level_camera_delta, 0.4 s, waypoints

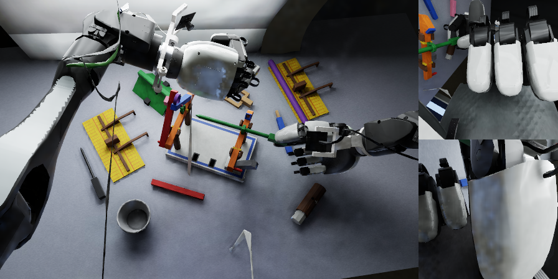R 137 634 275, -95 1 32, -1 -100 0, 12, tips 23 91 78, 27 57 84, 23 74 8, 40 72 -2, 58 70 -13. L 38 544 402, 32 86 41, 87 -9 -48, 90, tips 30 -132 70, 34 -18 82, 15 -76 6, 30 -74 -6, 46 -72 -18. Camera 744, 0 92 40, 100 0 0

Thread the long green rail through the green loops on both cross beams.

R486500504500500500488t500500500i500500500 L500500500500500500506t500501500i500499500m500500500
